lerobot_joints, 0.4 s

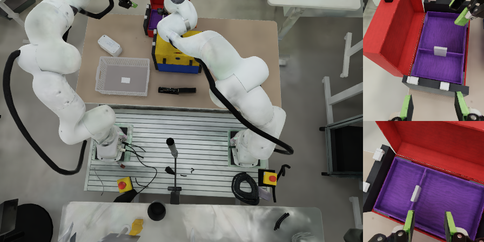R joints 66 32 -34 -87 12 144 22, 648 76 175, 49 18 -85, 24 -97 -7, 39. L joints 31 21 -35 -94 -34 118 97, 683 259 209, 11 -67 -74, -99 -15 -1, 53. Camera -173 -29 1164, 22 1 -98, 4 -100 0
{"right_j1.pos": 66.1, "right_j2.pos": 32.4, "right_j3.pos": -33.9, "right_j4.pos": -87.4, "right_j5.pos": 12.3, "right_j6.pos": 143.9, "right_j7.pos": 22.4, "right_grip.pos": 48, "left_j1.pos": 30.7, "left_j2.pos": 21.5, "left_j3.pos": -35.3, "left_j4.pos": -94.3, "left_j5.pos": -33.7, "left_j6.pos": 118.4, "left_j7.pos": 96.8, "left_grip.pos": 65}

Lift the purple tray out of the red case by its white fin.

{"right_j1.pos": 64.6, "right_j2.pos": 48.5, "right_j3.pos": -37.1, "right_j4.pos": -60.8, "right_j5.pos": 11.1, "right_j6.pos": 123.2, "right_j7.pos": 42.7, "right_grip.pos": 47, "left_j1.pos": 31.3, "left_j2.pos": 29.6, "left_j3.pos": -34.6, "left_j4.pos": -82.4, "left_j5.pos": -26.3, "left_j6.pos": 103.2, "left_j7.pos": 104.5, "left_grip.pos": 74}
